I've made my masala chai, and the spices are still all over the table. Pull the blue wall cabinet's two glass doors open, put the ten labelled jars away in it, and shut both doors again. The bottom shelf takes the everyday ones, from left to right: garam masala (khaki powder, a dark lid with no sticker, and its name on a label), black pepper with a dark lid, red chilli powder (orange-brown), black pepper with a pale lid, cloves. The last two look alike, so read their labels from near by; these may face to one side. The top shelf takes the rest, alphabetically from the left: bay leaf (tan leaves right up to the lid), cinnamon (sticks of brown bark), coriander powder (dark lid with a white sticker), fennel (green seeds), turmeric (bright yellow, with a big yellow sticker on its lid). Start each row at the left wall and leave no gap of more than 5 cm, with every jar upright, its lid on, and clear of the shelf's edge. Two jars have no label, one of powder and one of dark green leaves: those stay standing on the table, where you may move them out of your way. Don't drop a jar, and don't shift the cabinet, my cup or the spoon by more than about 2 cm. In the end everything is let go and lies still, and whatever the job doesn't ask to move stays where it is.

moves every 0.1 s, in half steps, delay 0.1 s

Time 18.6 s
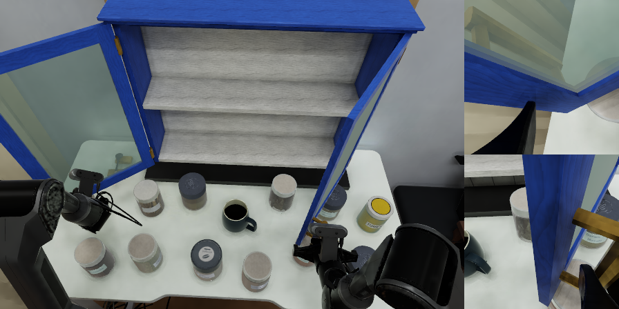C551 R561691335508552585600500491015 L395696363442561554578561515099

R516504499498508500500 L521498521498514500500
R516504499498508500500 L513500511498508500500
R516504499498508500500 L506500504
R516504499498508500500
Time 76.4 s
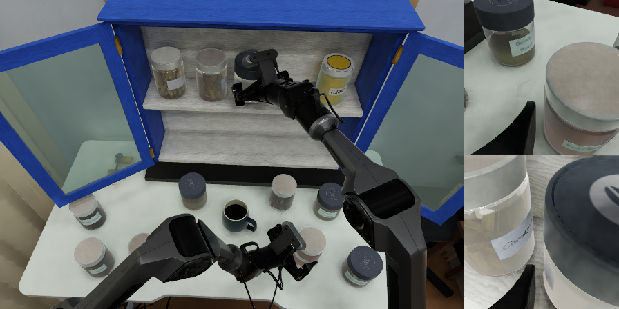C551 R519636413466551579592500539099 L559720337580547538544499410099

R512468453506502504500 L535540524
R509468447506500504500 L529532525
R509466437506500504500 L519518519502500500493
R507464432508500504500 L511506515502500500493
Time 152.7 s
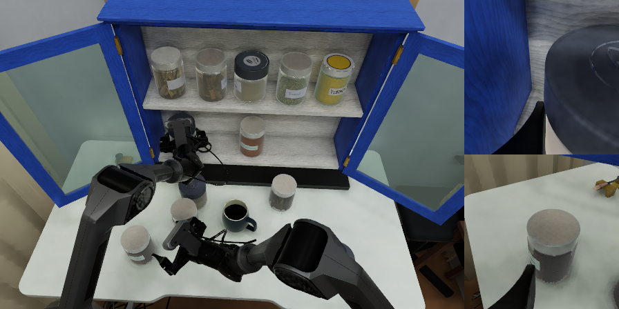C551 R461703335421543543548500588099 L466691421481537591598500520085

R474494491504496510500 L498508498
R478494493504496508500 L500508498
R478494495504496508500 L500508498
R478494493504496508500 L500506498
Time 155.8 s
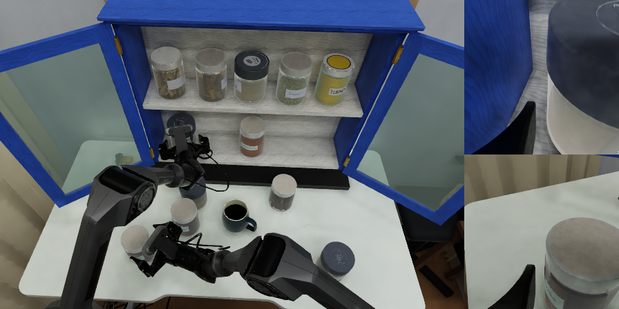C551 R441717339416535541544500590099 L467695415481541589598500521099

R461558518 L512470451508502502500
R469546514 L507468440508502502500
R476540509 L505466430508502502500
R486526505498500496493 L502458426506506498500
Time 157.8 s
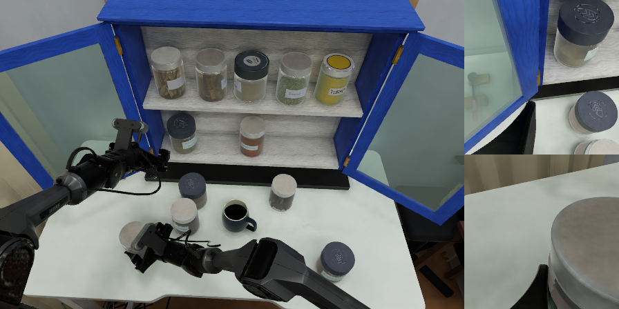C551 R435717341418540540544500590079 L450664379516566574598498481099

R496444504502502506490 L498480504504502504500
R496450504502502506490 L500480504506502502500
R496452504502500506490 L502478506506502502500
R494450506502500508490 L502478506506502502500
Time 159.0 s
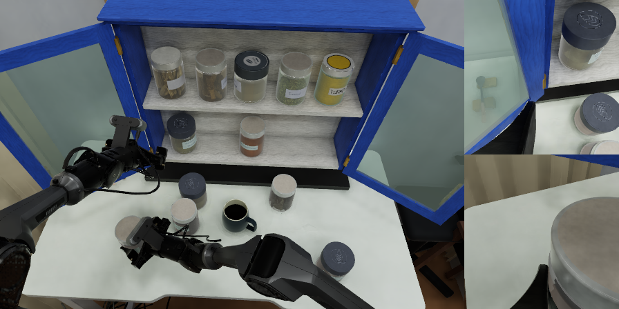C551 R436710341418541540544500590079 L450662379515565575598500480099

R494470506502500508490
R496478504502500506490
R498486502
R498494500
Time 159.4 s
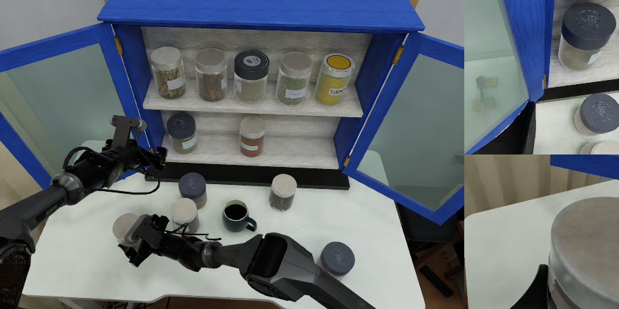C551 R435707341417539540544500590079 L450661379515565575598500480099

hold
hold
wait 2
R519492513500504496490 L500500500
R535484526498508494490
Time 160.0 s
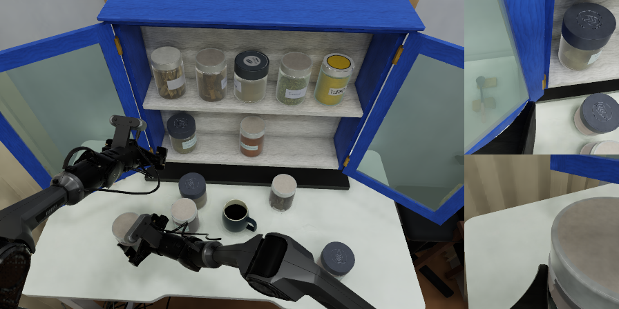C551 R435706341417538540544500590079 L450661379515565575598500480099

R554474543498512492490
R565468557498516490490
R571470561498518490490
R573474559497518488490
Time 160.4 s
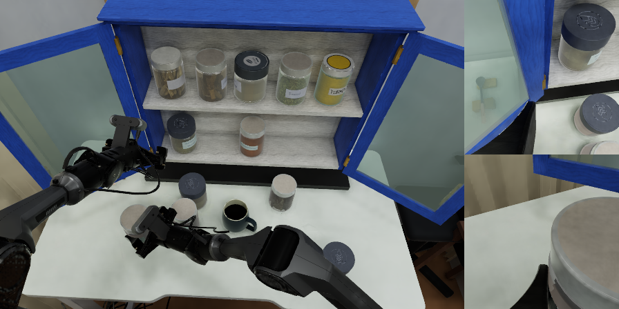C551 R443700348421540545549500587079 L450661379515565575598500480099

R573476557498516490490
R573476555498516490490
R573474555498516490490
R573474555498516490490
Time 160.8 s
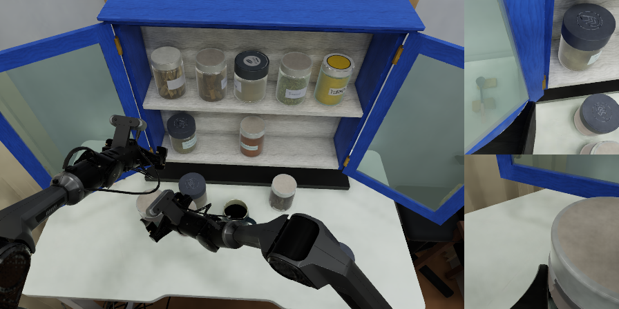C551 R454694356426543552556498583079 L450661379515565575598500480099

R573474555498518492490
R575476552496518492490
R575476552496518492490
R575476552496516492490
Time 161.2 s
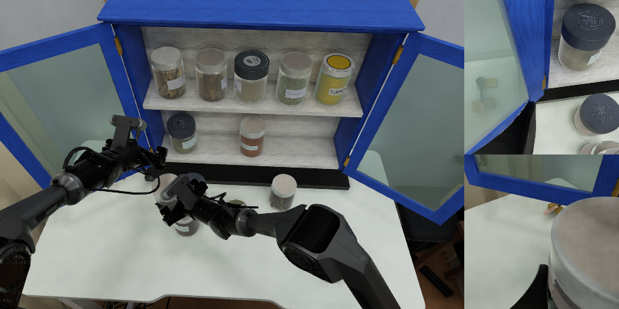C551 R464689364432545558564497577079 L450661379515565575598500480099

R575476552498516494490
R575476550498516494490
R573476551498516494490
R572476549498518494490
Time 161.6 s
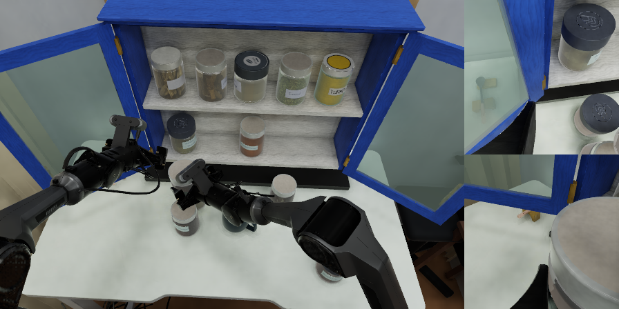C551 R475683372437545563570497571079 L450661379515565575598500480099

R576478546498518496490
R580478542498518496490
R586486530498518494490 L524508501500506498500
R589490518498518492490 L546514502502512498500
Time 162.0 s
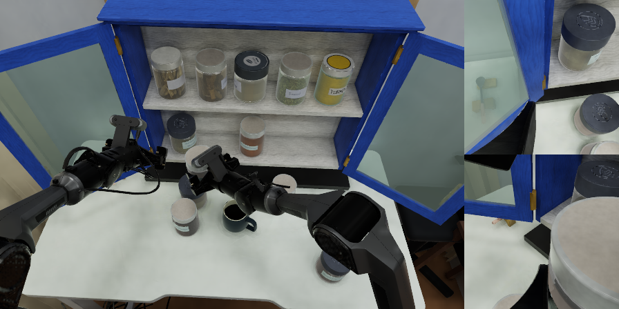C551 R487677379444545570576496564079 L451661379516564575598500480099

R590500498499514486490 L570520503502518496500
R587504484501512484490 L580530504502520496500
R587508480501510484490 L584534504500522496500
R589508484503512486490 L584532504502520496500
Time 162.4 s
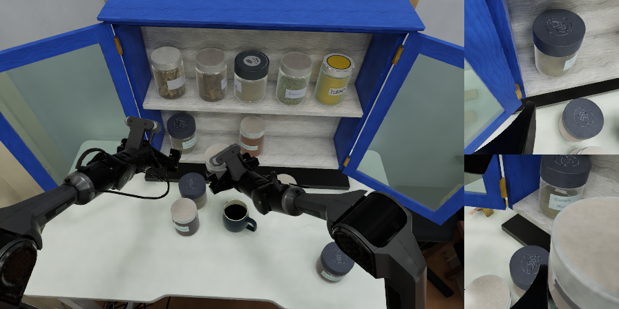C551 R500677377452549573580490559079 L463664380526562574595498469099

R592508496502516490490 L584530502502520496500
R594506503502520492490 L584526504504520496500
R595508509500524498490 L586526502504520498500
R593508514500526502490 L586526500504520496500
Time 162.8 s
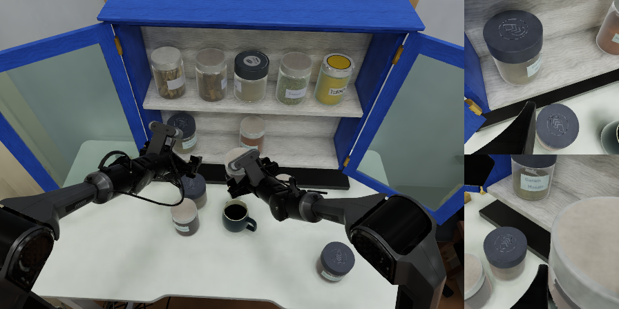C551 R515678376461550577585486552079 L476668380536560571590497457099

R593510514500530506490 L586526496504518496500
R593510514500532508490 L584526494504518496500
R595510515500536510490 L584528490504518496500
R595512515501538512490 L583528486504518496500
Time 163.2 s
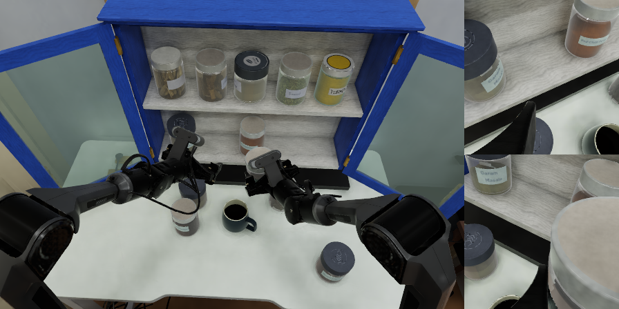C551 R529679378472548583592488537079 L490672378545557568585497447099

R595512515503538512490 L581530482502518496500
R595512513505538512490 L581528480502518496500
R597514513504538510490 L579530476502518494500
R597518513504538510490 L581530474504518496500
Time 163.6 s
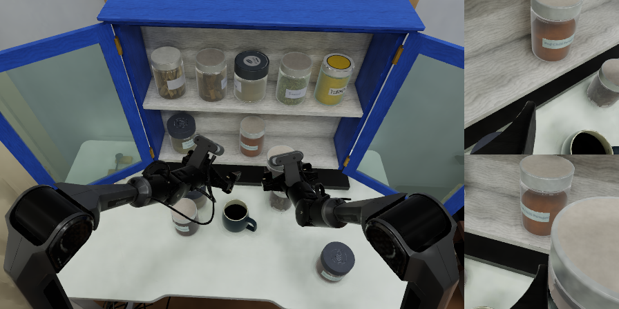C551 R543679380487544589598493518079 L503676375553555564579496439099

R597522511502538508490 L579530470504518496500
R597528509502540506490 L579530468504518496500
R597530513502538506490 L576530466504516496500
R597530517502538506490 L574532464504516496500
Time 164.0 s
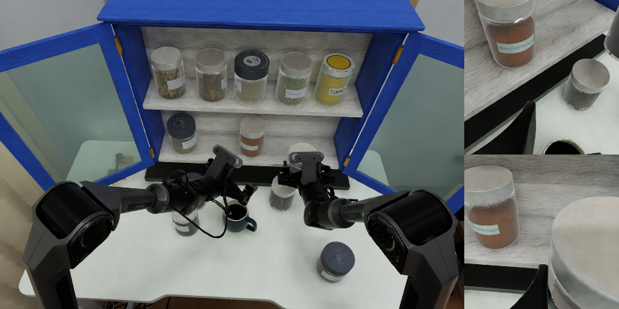C551 R557680383504540592600498497079 L516680369561552559572495430099

R586530532502534504490 L572532460504516496500
R574530546502530502490 L570532459502516496500
R553526565502520502490 L570532457502516494500
R538524578502512500490 L568532455504516494500
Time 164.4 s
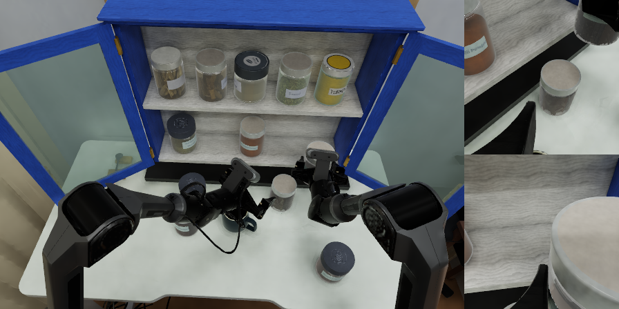C551 R569683390518538591598501481079 L527685362568550554564496423099

R522524581500506500490 L566532453504514496500
R512530580 L564534449504514496500
R505534570492498498490 L561534447504514496500
R505534562492498496490 L559534445504514496500
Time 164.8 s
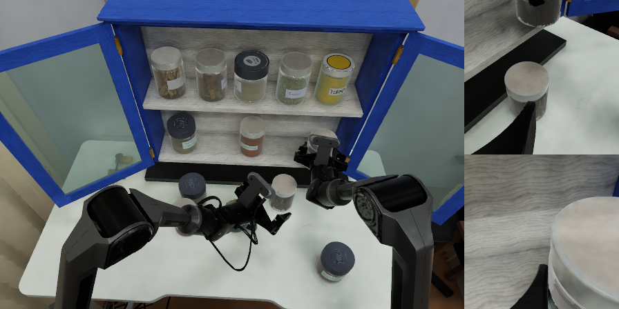C551 R571684403520535592597503478079 L538690354574546549557496418099

R505536554492498496490 L555534443504516496500
R506536548492498498490 L553534441504516496500
R508536540492500498490 L551534439504514496500
R508536536492500500490 L551536435504514498500
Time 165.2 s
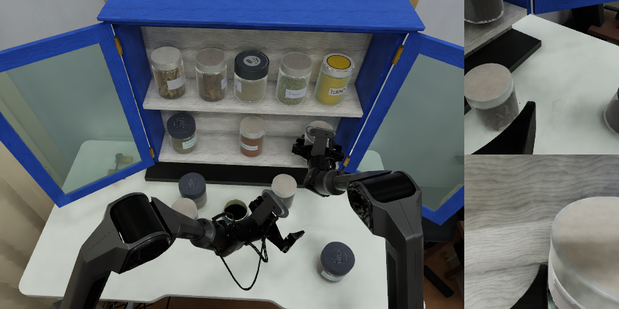C551 R572687412520535592598501479079 L547695344579544543549497413099

R505532522494500500490 L549536436504514498500
R504528510494500500490 L545536434504514496500
R504522504494500500490 L530526456502510498500
R504518502494500498490 L526524461502508498500
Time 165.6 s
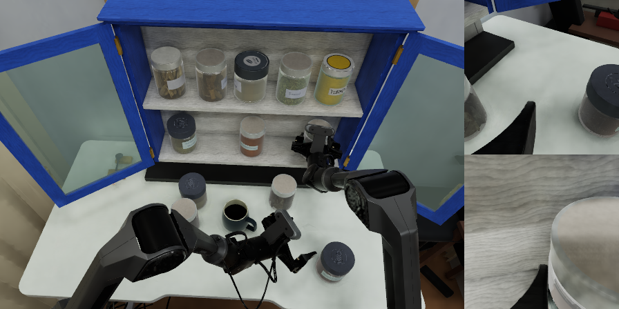C551 R572689414520535591598501478079 L554699333583541537541498409099

R504518502494500500490 L524522465502508498500
R504518502494500500490 L526524461502508496500
R504516500 L519520471
R504512500 L515516477502504498500
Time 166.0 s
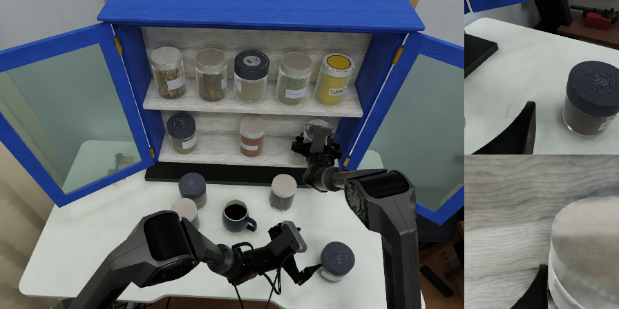C551 R572689414520536591598501479079 L557702327586540533537499407099

R502512498 L513514481
R502510498 L513516481502504498500
R502510498 L513516481
R502510498 L511516483
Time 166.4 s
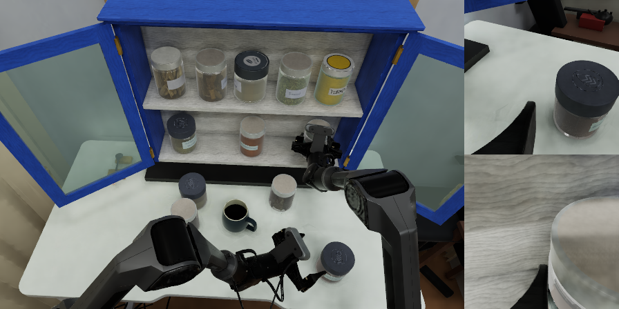C551 R572689415520536591598501479079 L559703325587538532535499406099

R502508498 L511514483500504500500
R502508498 L509514484
R502508498 L509514486
R502508498 L507512488
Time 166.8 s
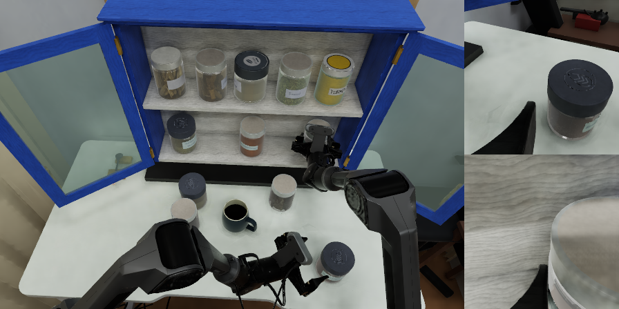C551 R572689415520536591598501479079 L561704322587538531534500406099

R502508498 L504510494
R500508498 L502508498
R500506498 L502508500
R502506498 L502508500
R500506498 L500508500
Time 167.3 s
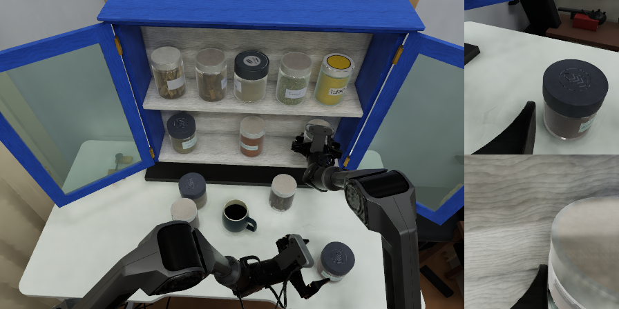C551 R572689415520536591598501479080 L561704322587538531533500406099

R500506498 L500508498
R502506498 L500504498
R500506498
R500504498
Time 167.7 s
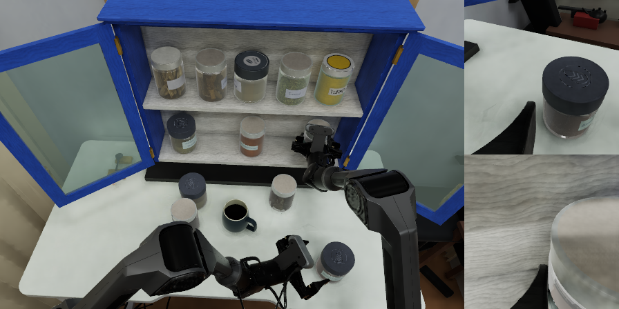C551 R572689415520536591598501479080 L561705321587538531534499406099

R500506498
R500504498
R500504498
R500504498
R500504498
R500504498
R500504498
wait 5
R500502500498500500522 L512514505
R500502500498500500522 L527530511
R500498500500500500514 L537544516
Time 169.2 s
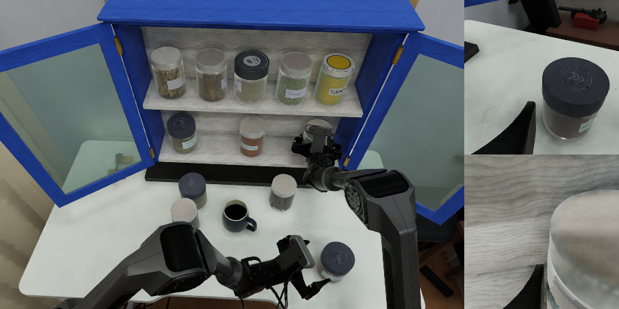C551 R573694413520541589598501478098 L563707322588537531534499406099

R496470508510500498500 L541552518
R486460499512498497500 L541558520
R479462487512498497500 L541560520
R479466473510498500500 L541560520
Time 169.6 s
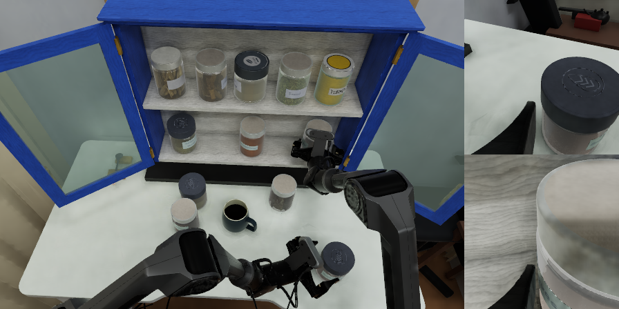C551 R573694412521541589597500477099 L571715325588536531534499406099

R476470469508498500500 L541560520
R478470461508498500500 L541558520500500504500
R480468457508498500500 L537556520
R483466445508498502500 L529548519
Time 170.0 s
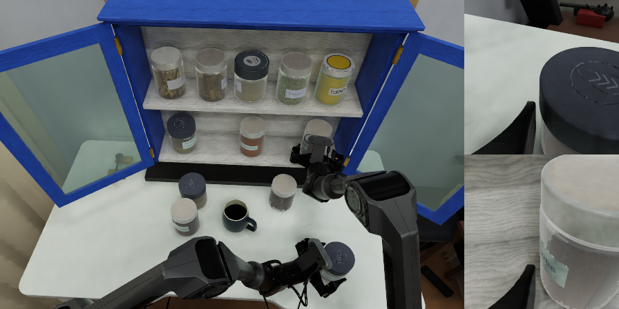C551 R571694404521542589598499478099 L579724327588536531534500406099

R485464435510498502500 L523540515
R485456431508496504500 L511526512
R483448431506494506500 L502516508
R480428453498484510500 L498508506498500504463
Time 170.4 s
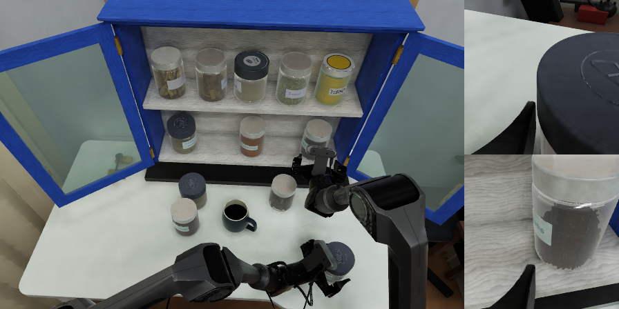C551 R571691392520542588598500478099 L582728328588536531533500406099

R477412473493474514500 L496506506500500502463
R479406479485468513500 L496506506500500502477
R491410472480468509500 L496506506498500502478
R495430470482472505500 L496506504498500502478
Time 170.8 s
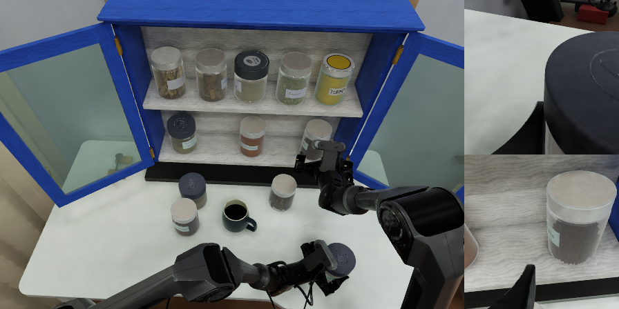C551 R568677387504549587599507491099 L582728329588536531534500406085

R504438460482474499500 L496506504498500502492
R512438451482476493500 L496506502500500502492
R514444453484480493500 L498506500500500502492
R520446449484482491500 L498496498
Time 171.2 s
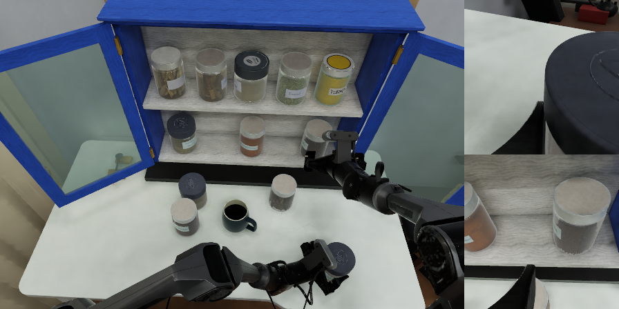C551 R570668380494559581600506503099 L582728329588536531534500406085

R525446443483484487500 L498486500
R518456461491488488500 L496472500
R509468482498492492500 L496458500
R502478500 L498436500
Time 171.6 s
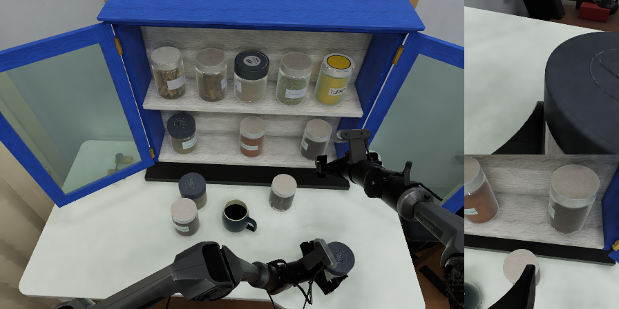C551 R573664373492566575599501510099 L581728329587539531534500406085

R500480504 L504418500
R498478506506500500500 L510418502502500494490
R498478506506500500500 L512418501504500492490
R498482506 L510426500504500492490
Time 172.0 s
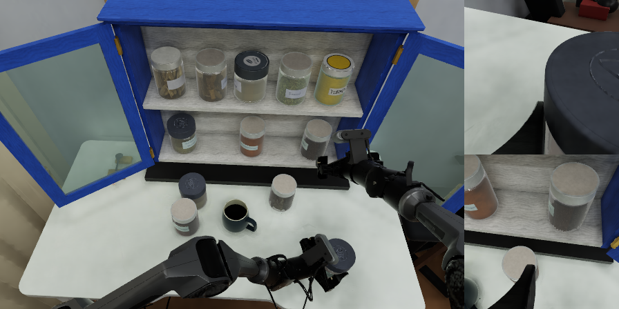C551 R573663373492566575599501510099 L580720329586541531534500406085

R498488504 L508434498504500492490
R498494502 L508440498504500492490
L508442498504500492490
L508444498504500492490
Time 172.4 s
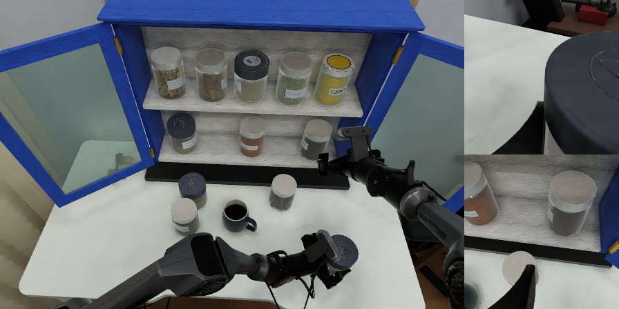C551 R574661373492565576599500510099 L580716330586541531534500406085

L510446498504500492490
L510446496504500492490
L510448496502500492490
L510452496502500492490
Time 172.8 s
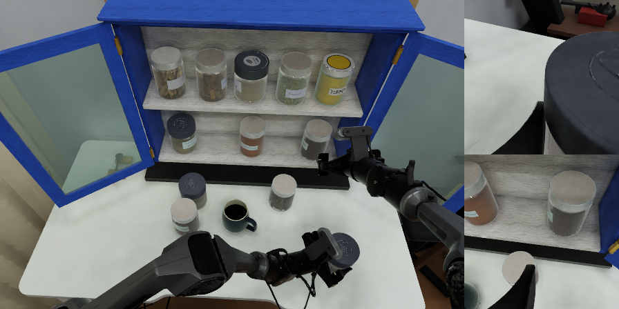C551 R574661373492565576599500510099 L580713330586541531533500406085

L510458496502500492490
L510462496504500492490
L508464496504500492490
L510464496504500492490
